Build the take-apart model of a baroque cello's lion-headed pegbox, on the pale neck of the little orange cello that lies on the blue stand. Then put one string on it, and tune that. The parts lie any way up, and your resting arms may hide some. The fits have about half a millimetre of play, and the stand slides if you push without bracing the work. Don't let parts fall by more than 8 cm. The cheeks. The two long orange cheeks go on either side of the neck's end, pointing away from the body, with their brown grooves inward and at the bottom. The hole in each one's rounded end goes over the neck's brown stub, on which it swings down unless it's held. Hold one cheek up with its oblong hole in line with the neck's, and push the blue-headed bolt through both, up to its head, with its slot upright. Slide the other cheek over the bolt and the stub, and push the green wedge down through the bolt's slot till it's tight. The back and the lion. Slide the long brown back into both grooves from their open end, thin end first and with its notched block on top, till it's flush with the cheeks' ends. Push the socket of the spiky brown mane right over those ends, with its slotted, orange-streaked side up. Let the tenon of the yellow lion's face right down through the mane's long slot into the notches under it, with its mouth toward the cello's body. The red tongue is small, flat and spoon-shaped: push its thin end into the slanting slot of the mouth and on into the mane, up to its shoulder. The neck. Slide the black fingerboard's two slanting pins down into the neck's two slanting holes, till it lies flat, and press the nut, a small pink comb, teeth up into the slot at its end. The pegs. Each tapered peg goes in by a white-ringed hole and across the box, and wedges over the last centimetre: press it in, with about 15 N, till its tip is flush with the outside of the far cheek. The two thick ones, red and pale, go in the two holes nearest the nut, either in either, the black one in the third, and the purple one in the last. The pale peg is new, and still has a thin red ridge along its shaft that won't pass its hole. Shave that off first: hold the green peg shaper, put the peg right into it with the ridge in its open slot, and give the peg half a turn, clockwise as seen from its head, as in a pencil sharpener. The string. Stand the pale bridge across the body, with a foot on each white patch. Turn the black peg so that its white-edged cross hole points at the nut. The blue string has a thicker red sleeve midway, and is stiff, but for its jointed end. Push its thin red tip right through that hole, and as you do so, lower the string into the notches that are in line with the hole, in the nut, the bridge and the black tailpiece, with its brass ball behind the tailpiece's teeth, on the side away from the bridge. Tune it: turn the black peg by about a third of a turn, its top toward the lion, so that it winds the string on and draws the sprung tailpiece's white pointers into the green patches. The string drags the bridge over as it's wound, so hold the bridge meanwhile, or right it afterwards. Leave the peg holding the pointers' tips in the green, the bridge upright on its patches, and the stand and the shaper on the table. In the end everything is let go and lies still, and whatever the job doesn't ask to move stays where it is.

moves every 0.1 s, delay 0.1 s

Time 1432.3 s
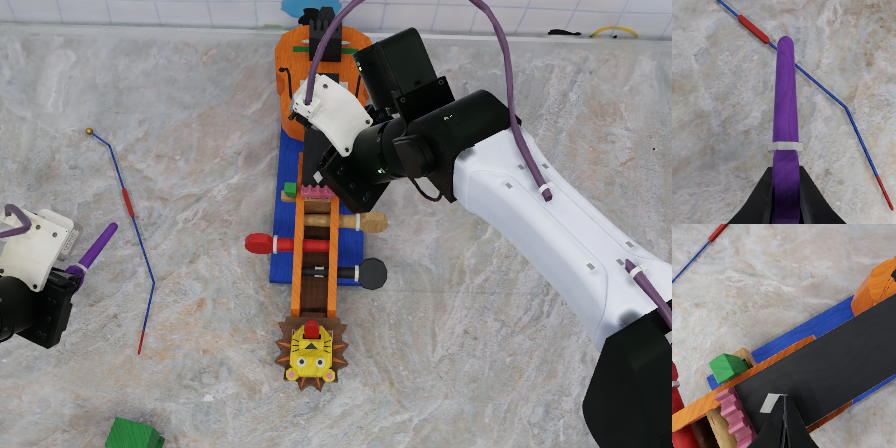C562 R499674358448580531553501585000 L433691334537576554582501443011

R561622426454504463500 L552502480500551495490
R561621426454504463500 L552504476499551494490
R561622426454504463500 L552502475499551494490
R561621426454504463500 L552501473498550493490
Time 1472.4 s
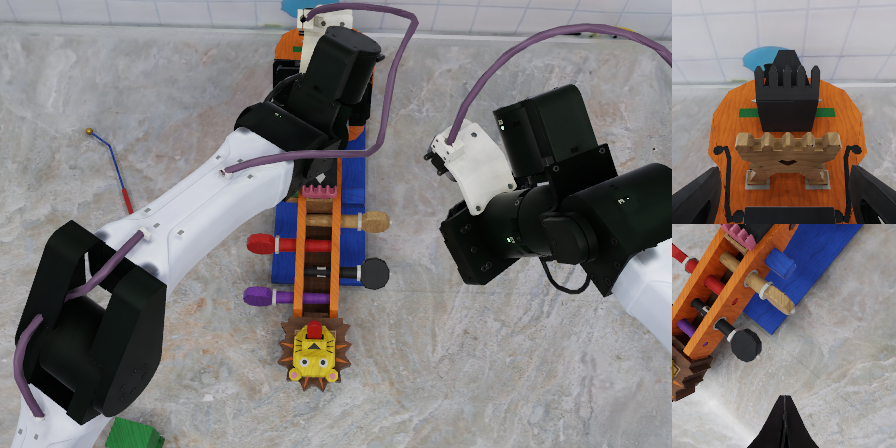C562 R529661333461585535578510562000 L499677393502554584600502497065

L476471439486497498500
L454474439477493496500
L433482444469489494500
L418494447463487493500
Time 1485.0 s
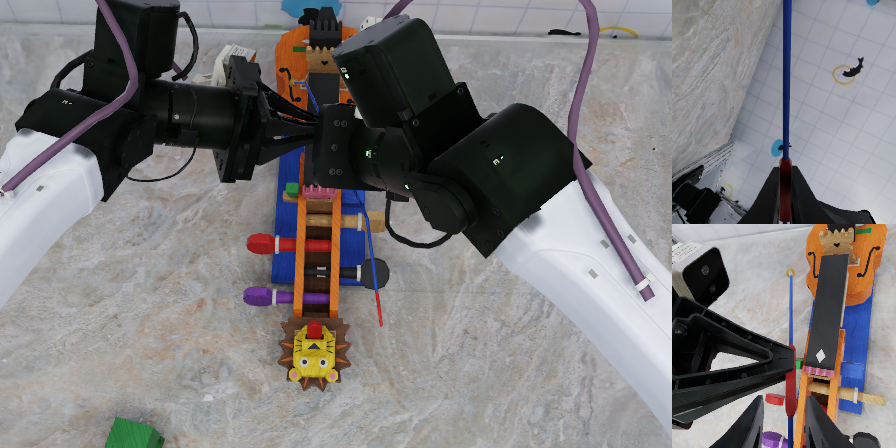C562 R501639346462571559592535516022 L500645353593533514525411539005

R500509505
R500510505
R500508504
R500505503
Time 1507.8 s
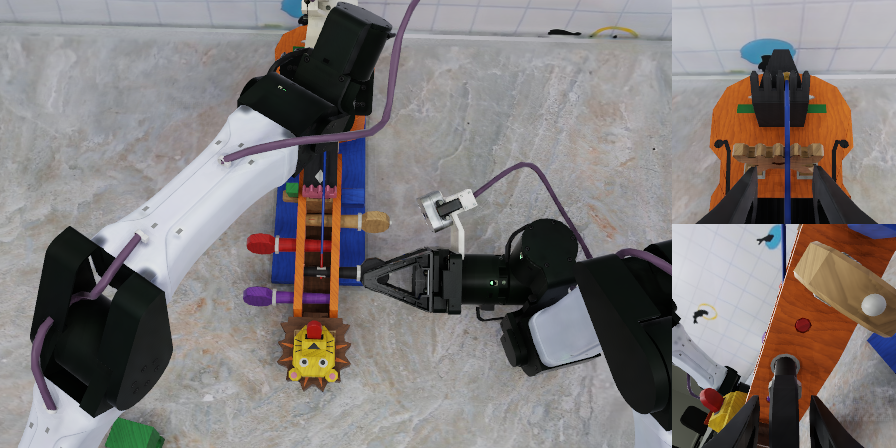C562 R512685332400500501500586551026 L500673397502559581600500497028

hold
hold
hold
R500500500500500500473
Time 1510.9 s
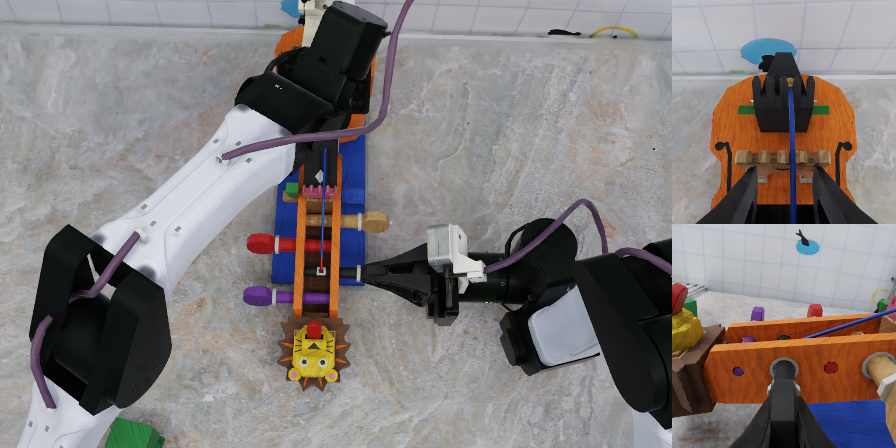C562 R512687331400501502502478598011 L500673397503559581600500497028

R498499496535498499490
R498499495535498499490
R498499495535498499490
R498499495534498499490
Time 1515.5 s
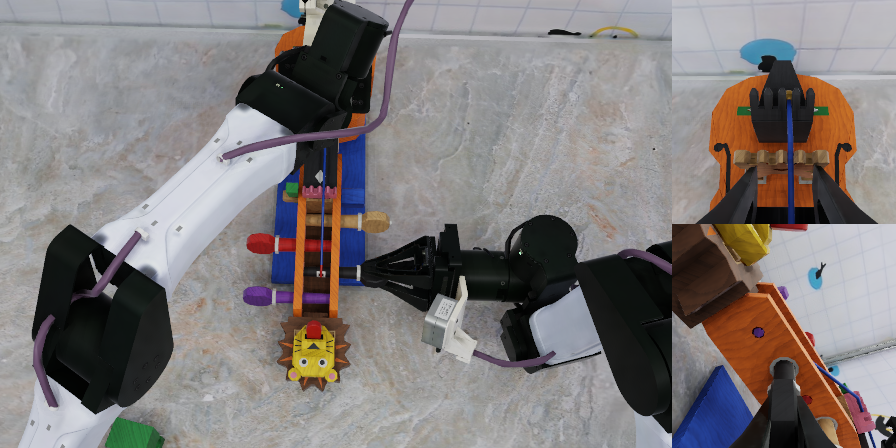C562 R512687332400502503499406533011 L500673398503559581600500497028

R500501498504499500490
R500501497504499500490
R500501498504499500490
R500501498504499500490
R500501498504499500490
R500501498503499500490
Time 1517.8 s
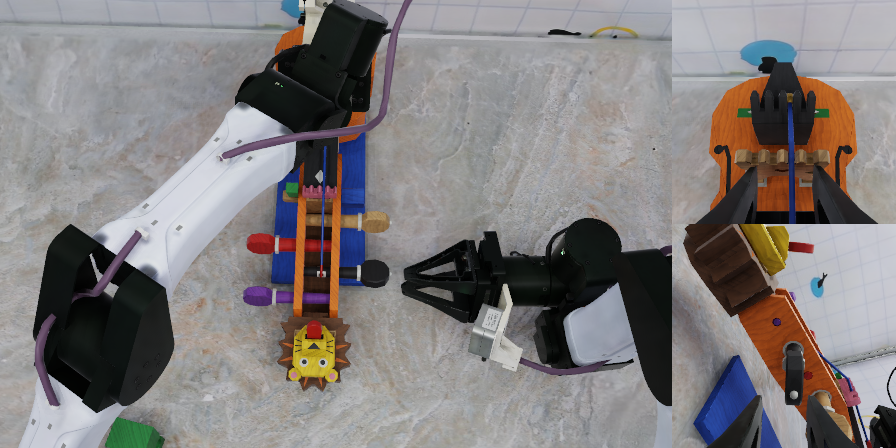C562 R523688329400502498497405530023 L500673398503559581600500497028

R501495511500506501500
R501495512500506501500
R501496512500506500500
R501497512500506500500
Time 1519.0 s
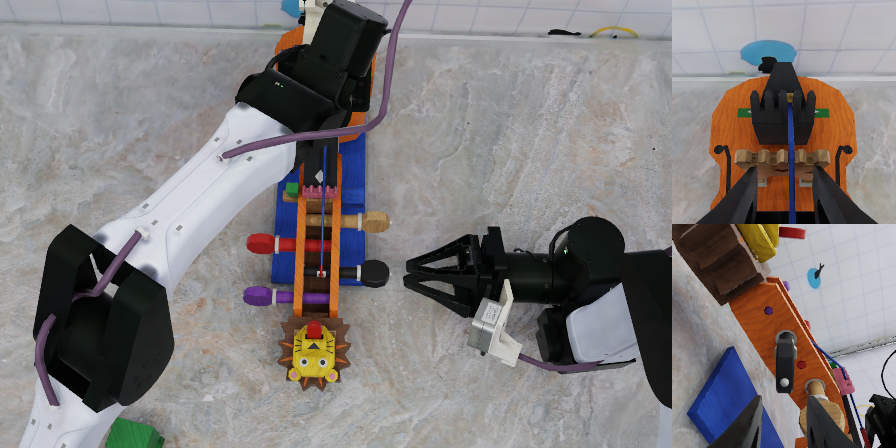C562 R524687331400502503499405531023 L500673398503559581600500497028

hold
hold
hold
hold
R504497502493507501536 L503493491503500499532
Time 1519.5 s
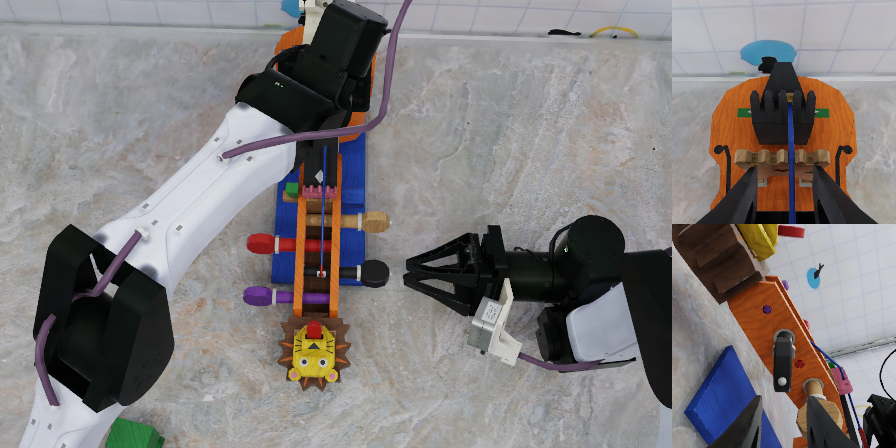C562 R524687332400502503499405530032 L500673398503559581600500497036

R507495504484515502536 L504485482505499498532
R514495500473523502519 L503477458507498498516
R518496496466528502500 L500457438510497497500
R521499493462531502500 L501451421513496496500
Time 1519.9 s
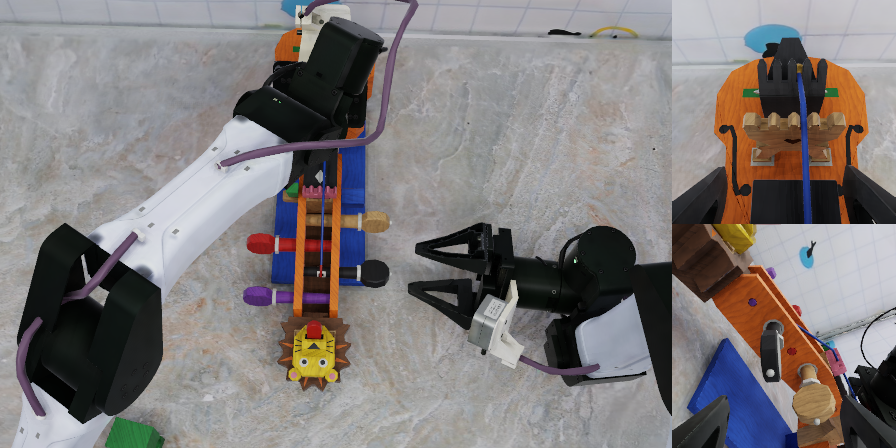C562 R527684331402503520506411545059 L498677388500561579600504496059

R522505493458532502500 L503441420517495493500
R522512490455532502500 L500437423523494490500
R523517489453532501500 L495440425525492489500
R524519486453533501500 L491457424527492490500
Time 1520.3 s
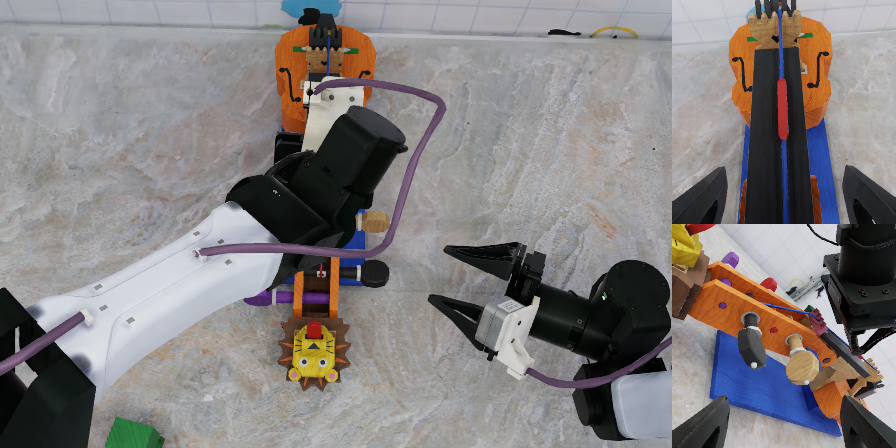C562 R532678327412512546525429566059 L500669361502553585600505494059

R524522482452533501500 L490470423527492490500
R524525480453533501500 L488481430524493491500
R524526478453532501500 L488484438520493492500
R523523479456531501500 L489479455516494491500
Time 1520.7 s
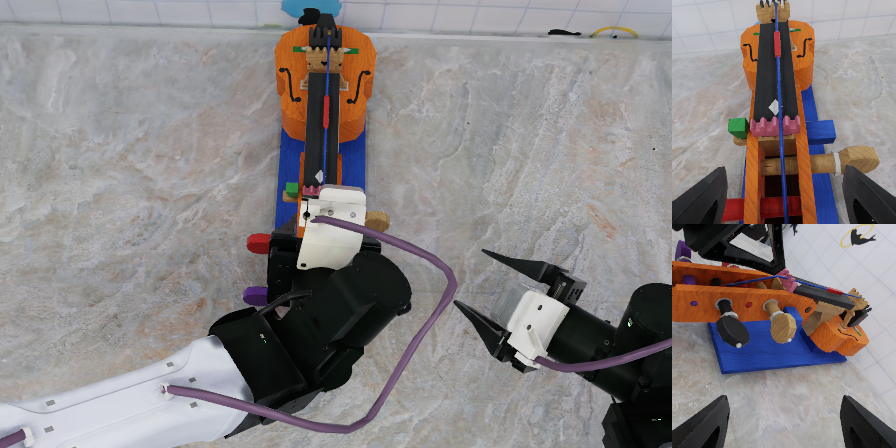C562 R540674322432531566551456574059 L500670334504538593599508492059

R522513483461529502500 L490478465512495491500
R516502488470525502500 L490478480509495491500
R512497491476521502500 L490481489507495492500
R506495495484514503500 L490484494505496492500
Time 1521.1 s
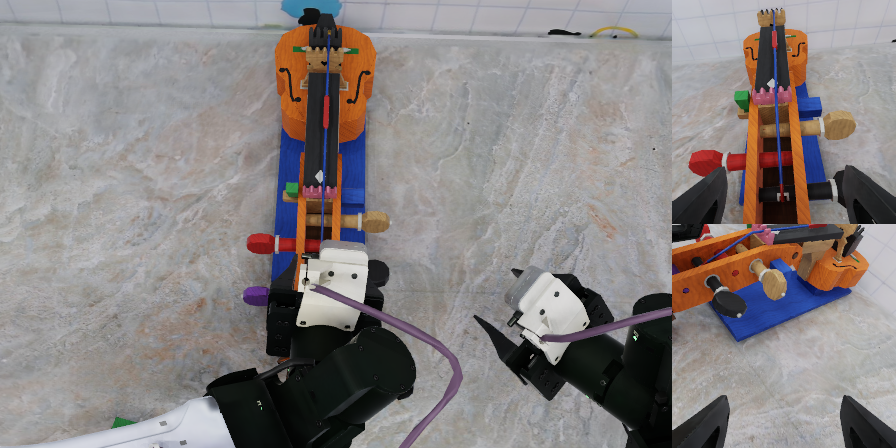C562 R544672319447548570568474569059 L500668329504533594600507493059

R502491499491509503500 L490485494505496493500
R499493501496505503500 L490486494505497493500
R496493502498502503500 L490486494505497493500
R495494502 L490486494504497493500
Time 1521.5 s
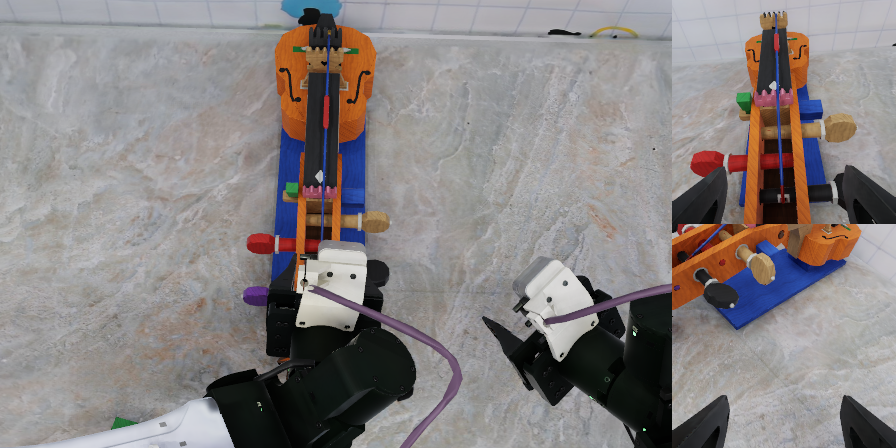C562 R546671318451552570572479566059 L499668328504532595600506494059

R494492503 L493485496504497494500
R494491504502500502500 L497489497503498495500
R494491504502499502500 L498498499
R495492504502499502500 L499503499
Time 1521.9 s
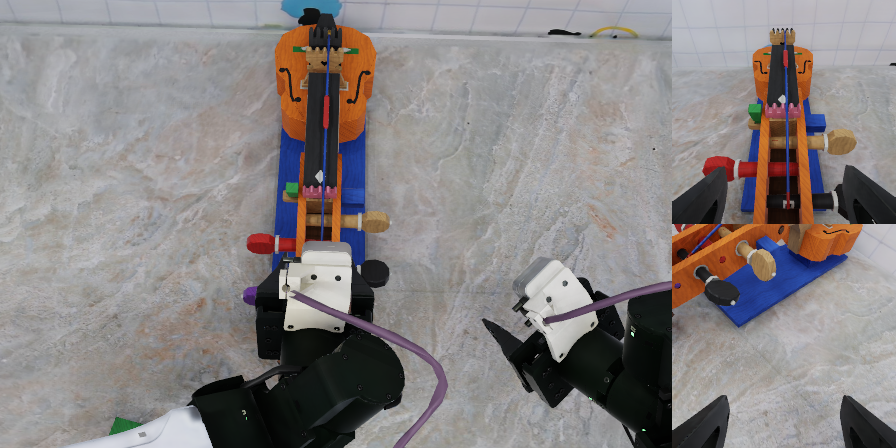C562 R545671318451552570572480566059 L498664327504528596600500496059

R497495504 L499503500
R497497503
R497497502
R498496502
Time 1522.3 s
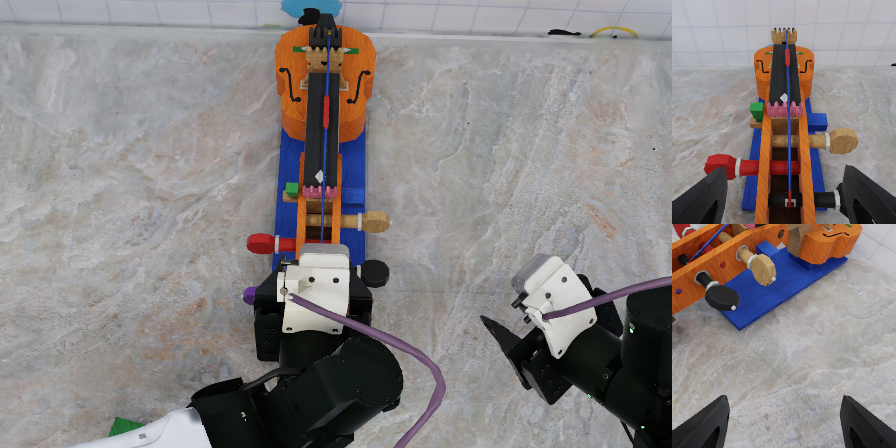C562 R545671318451552569573481566059 L498664327503528596600500496059

R498496502
R499497501
R499498501
hold
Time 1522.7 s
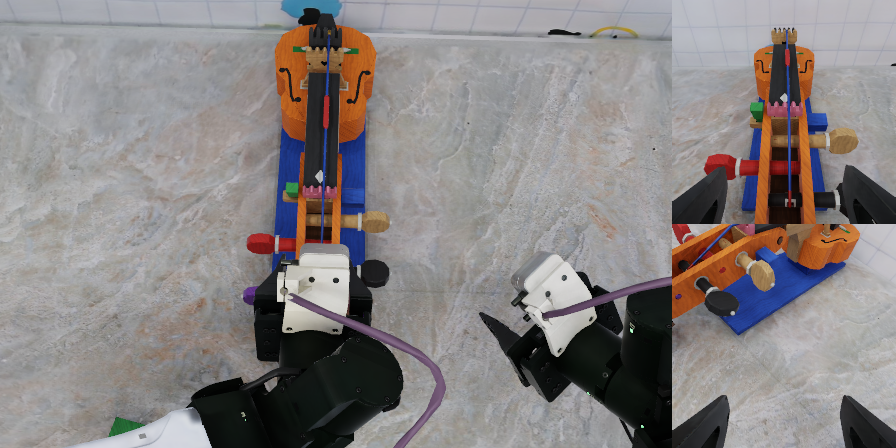C562 R545670319450551570573480566059 L498664327503528596600500496059

hold
hold
hold
hold
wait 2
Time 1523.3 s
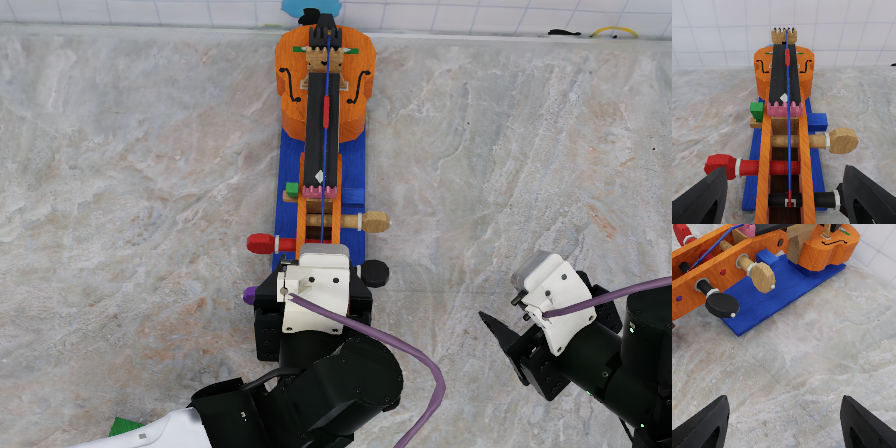C562 R544669319450551570572480566059 L498664327503528596600500496059

hold
hold
hold
hold
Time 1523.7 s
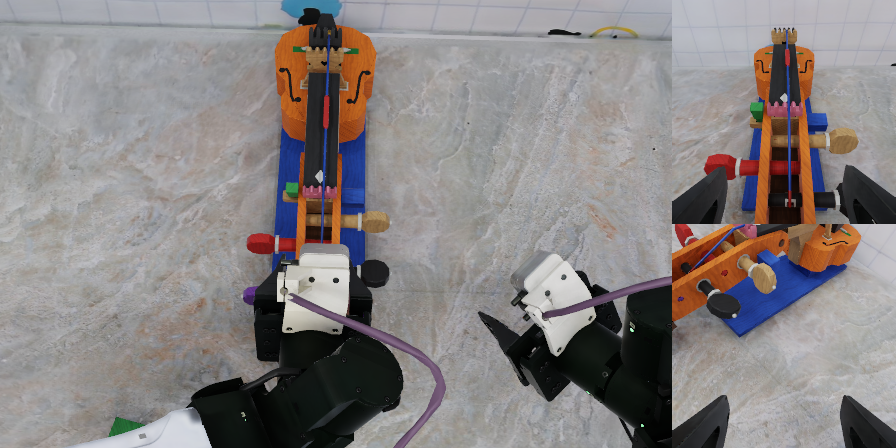C562 R544669319450551570572480566059 L498664327503528596600500496059

hold
hold
hold
hold
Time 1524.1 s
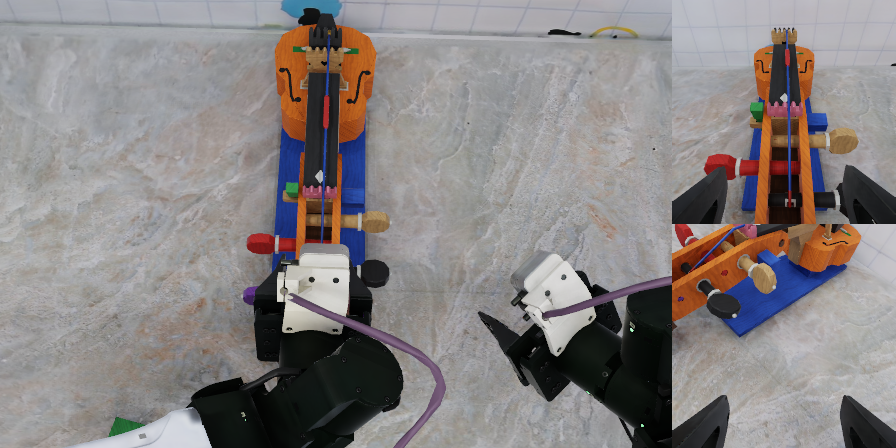C562 R544669319450551570572480566059 L498664327503528596600500496059

done
